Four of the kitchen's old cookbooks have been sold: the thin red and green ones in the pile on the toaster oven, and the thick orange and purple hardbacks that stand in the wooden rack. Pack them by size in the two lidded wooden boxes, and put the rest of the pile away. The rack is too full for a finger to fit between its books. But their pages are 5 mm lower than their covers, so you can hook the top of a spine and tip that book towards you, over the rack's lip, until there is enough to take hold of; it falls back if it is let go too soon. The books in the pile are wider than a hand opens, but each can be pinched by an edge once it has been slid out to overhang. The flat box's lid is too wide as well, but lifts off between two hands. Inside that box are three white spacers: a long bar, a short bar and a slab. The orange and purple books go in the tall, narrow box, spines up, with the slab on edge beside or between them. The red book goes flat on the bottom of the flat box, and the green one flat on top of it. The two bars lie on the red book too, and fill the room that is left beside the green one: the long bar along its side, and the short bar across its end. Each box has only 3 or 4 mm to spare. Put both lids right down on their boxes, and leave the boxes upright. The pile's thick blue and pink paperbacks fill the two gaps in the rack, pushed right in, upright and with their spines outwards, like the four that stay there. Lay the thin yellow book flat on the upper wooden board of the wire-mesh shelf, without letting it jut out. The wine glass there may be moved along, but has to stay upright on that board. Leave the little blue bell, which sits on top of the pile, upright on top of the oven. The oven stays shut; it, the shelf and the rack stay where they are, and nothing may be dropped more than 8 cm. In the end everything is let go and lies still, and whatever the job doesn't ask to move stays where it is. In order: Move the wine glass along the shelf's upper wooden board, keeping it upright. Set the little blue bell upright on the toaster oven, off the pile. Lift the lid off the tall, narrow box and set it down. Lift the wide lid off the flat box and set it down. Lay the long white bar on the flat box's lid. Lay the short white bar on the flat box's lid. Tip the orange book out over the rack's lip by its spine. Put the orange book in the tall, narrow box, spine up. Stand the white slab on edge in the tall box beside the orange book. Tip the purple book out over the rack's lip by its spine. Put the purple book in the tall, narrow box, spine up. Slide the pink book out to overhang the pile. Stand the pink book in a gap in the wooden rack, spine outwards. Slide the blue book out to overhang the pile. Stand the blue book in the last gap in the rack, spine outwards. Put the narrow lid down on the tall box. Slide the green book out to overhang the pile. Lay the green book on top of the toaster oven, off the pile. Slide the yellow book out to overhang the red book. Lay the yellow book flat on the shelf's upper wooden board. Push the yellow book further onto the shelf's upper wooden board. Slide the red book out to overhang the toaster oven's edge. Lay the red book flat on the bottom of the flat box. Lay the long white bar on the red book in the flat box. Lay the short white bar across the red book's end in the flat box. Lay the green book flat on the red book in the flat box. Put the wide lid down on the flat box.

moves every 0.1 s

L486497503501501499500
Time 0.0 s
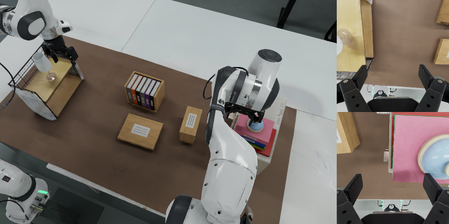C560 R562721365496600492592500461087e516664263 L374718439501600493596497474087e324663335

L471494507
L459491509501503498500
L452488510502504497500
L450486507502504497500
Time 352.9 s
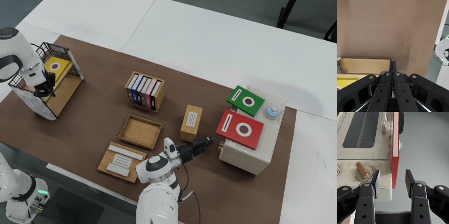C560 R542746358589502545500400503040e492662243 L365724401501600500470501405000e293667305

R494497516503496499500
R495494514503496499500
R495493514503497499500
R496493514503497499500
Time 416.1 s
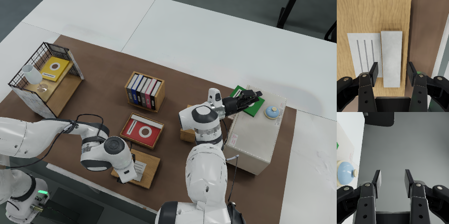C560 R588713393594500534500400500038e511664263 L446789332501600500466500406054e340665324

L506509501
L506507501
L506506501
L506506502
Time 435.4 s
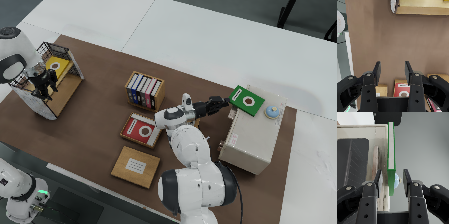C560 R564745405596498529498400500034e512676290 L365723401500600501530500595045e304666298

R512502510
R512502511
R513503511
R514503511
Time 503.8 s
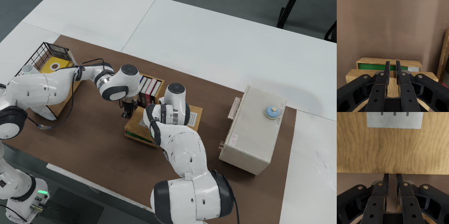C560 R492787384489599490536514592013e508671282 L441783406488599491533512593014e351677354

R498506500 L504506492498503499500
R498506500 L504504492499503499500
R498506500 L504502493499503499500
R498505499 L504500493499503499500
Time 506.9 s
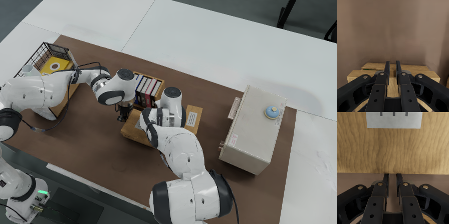C560 R486790382488599490535513593013e507671282 L435785403486599493535512593014e348674351

R483490489 L488493485499501497500
R483490489 L488493484499501497500
R486490491 L491494485498501496500
R488490492 L493494486498501496500
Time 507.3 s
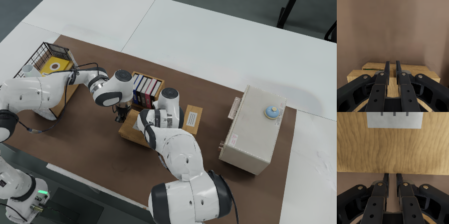C560 R484790381488599490535513593013e506670281 L432784402485599494535511593014e347673349

R491491493 L496495487498501496500
R492491494 L497495488498501497500
R493491494 L497496488498501497500
R493491494 L497496488497501497500
R493491494 L497496488497501497500
R493491494 L497496488497501497500
R493491494 L497496488497501497500
R493491494 L497496488497501497500
R493491494 L497496488497501497500
R493491494 L497496488497501497500
R493491494 L497496488497501497500
R492493494503502497500 L497498488498501496500
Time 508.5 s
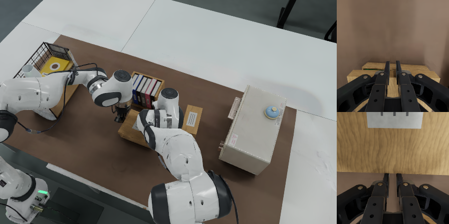C560 R483790380488599490535513593013e506670280 L432784401486599494535511593014e346672348

R492495494504502494500 L497500488499501495500
R491496494506502492500 L497502488499501494500
R491497494507501490500 L496502487500501494500
R491498494507501490500 L497502487500501493500
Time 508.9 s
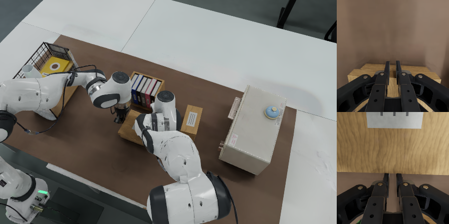C560 R483791380492600495536508593013e505670279 L431786402488599495536509593014e346672348

R492498494508501490500 L497501487500501493500
R492496494506501492500 L498501487500501493500
R493494495504500494500 L498501487500500493500
R494492496503500496500 L499501487500500493500
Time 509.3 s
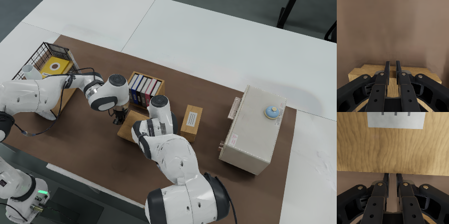C560 R482792379497600498536503593013e504669278 L431788401491600497536506593014e344671347

R495491498503500497500 L499501486500500493500
R496491498503501497500 L499501486500501493500
R496491498503501497500 L499501486500501493500
R496491498502501497500 L499502486500501493500
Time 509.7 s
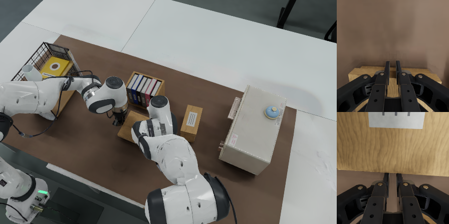C560 R482792379497600499536502593013e504669278 L431791401495600499536503593014e344670346

R496491498502501497500 L498502486500501493500
R496491498502501497500 L498500486500501495500
R496492498502501497500 L498497486499501496500
R496492498502501497500 L498495486499501497500
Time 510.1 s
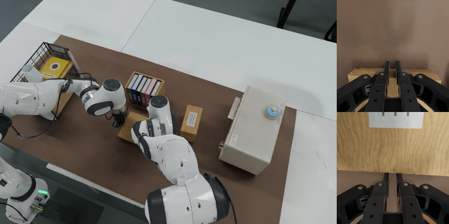C560 R482792379497600499536502593013e504669278 L431792401497600501536500593014e343670345

R496492498502501497500 L499495487498500497500
R496492498502501497500 L499495487498500497500
R497492498502501497500 L499495487498500497500
R497492498502501497500 L499495487498501497500
R497492498502501497500 L499495487499501497500
R497492498502501497500 L499495487499501497500
R497492498502501497500 L499495487499501497500
R497492498502501497500 L499495487498501497500
R497492498502501497500 L499495487498501497500
R497492498502501497500 L499495487498501497500
R503494497502501497500 L495496492499501497500
R509496495502502497500 L491497498499502497500
R513489494501503497500 L487493502499503497500
R517482493501503497500 L483489506499503497500
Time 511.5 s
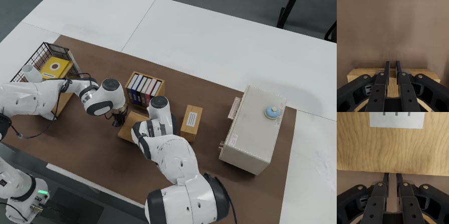C560 R482792379497600499536502593013e504669277 L431792402499600501537499593014e342669345

R517458494501503497500 L482468504499503498500
R517437493500503497500 L481447502
R519421490499503497500 L479428500
R521413488499502497500 L477417498
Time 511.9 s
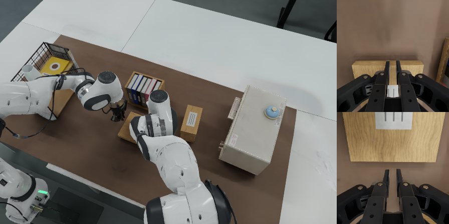C560 R482781380497600501538500593013e504666272 L432783404502600502538498592014e340668342

R528416483499502497500 L472416500
R535422479498501497500 L467421504
R547431473498501497500 L460429512498501502500
R554437469497501497500 L456436518497501502500
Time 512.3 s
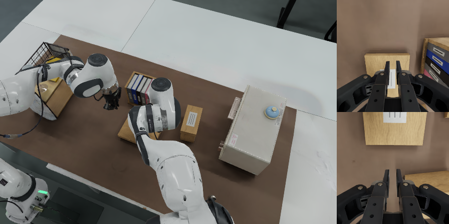C560 R486756377498600502537499593013e504663259 L427755408502600504538496592014e334664333

R562442464497502497500 L450442525496501502500
R551459470497502498500 L459462516496501501500
R552460467498502498500 L458464519496501501500
R555459464498502498500 L455462520496502501500
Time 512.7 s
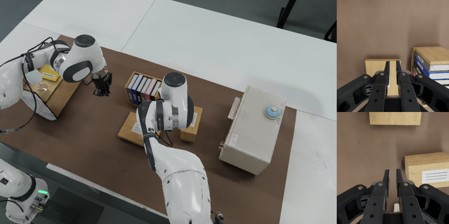C560 R497744372498600502538499593013e505661251 L419743416501600504538495593014e331663331

R562454459498502498500 L449454525496502501500
R552463464498502498500 L457463517496502501500
R537474472498502498500 L468476506496501501500
R523487479497502498500 L480490494496501501500
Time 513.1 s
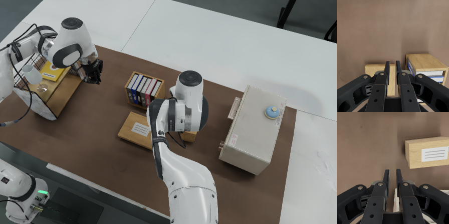C560 R508733365499600503538498593013e506661243 L409731425501600504537496593014e330663332

R516496484497502498500 L487498488496502501500
R515500486497502498500 L487501487496502501500
R515499487497502498500 L487501488496502501500
R515499488497502498500 L488500490497501500500
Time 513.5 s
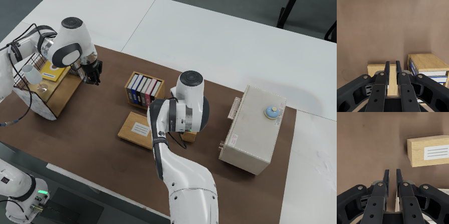C560 R509733363498600501538500592013e506661242 L409732424500600502539498592014e329663332

R514498491 L489499493
R510497494 L491499496
R506497496 L494500497
R502498498 L497501498
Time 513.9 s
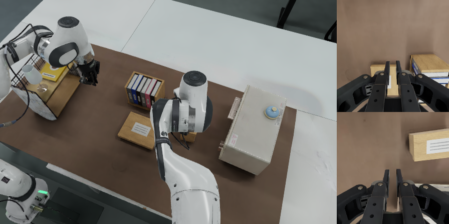C560 R512732362500600499539501592013e506661242 L406731422500600501539499592014e328663330

L500502499
L501502501
R499502500 L502501502
R499502500 L503500503
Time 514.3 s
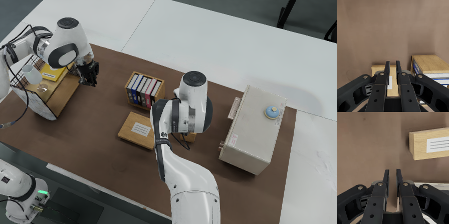C560 R513732361500600499539500592013e506661241 L405731422500600500539500592014e328663330

R499501501 L503500503
R499501501 L503500503
R499500502 L503500502
L502500502
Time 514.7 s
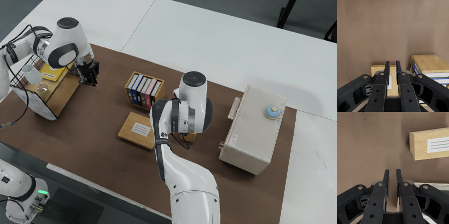C560 R512732361500600499539501592013e506661241 L406731422500600501539499592014e328663330

L502501501
L502501501
hold
R500500502501500500540 L501501501499500500540
R500500502501500500540 L501501501499500500540
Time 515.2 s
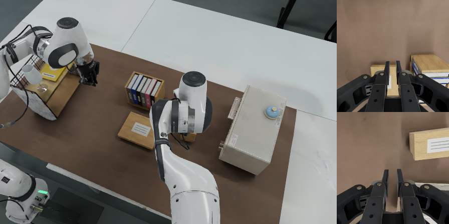C560 R512732361500600499539501592015e506661241 L406731422501600501539499592014e328663330

R500500501501500500540 L501501501499500500540
R500500501500500500540 L501501501500500501540
R500500500500500500540 L501500501500500501540
R500500500500500500537 L501500501500500500533
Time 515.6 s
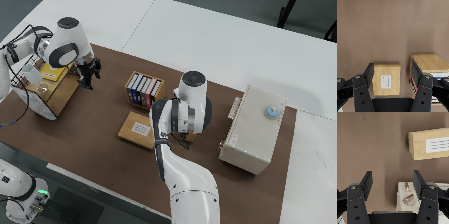C560 R512732361500600500539500592062e506661241 L406732422501600501539499592067e328663330

R500500500500500500525 L501499501500500500520
R500500500500500500513 L501498501500500500507
L501498501
hold
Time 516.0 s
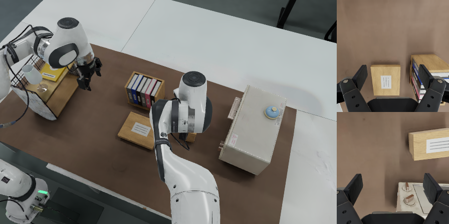C560 R512732361500600500539500592087e506661241 L406731422501600501539499592087e328663330

hold
hold
hold
hold
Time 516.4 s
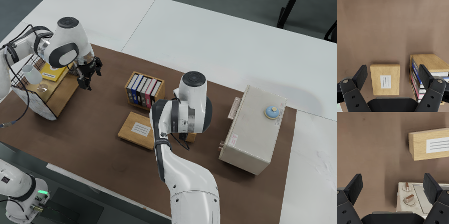C560 R512732361500600500539500592087e506661241 L406731422501600501539499592087e328663330

hold
hold
hold
hold
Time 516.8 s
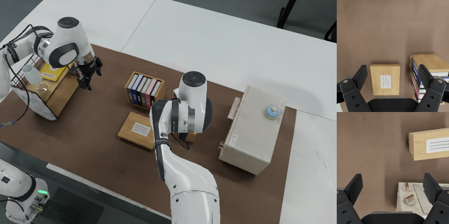C560 R512732361500600500539500592087e506661241 L406731423501600501539499592087e328663330

hold
hold
hold
hold
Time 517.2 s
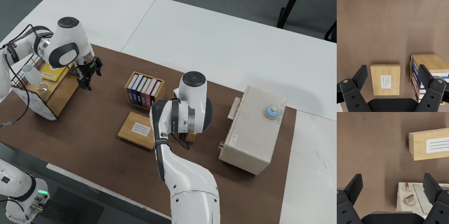C560 R512732361500600500539500592087e506661241 L406731422501600500539499592087e328663330

hold
hold
hold
hold
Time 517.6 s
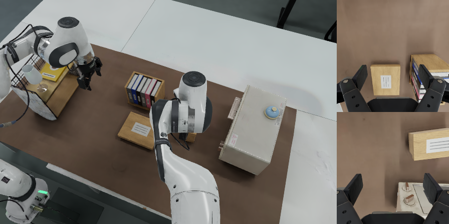C560 R512732361500600500539500592087e506661241 L406731422501600500539499592087e328663330

done
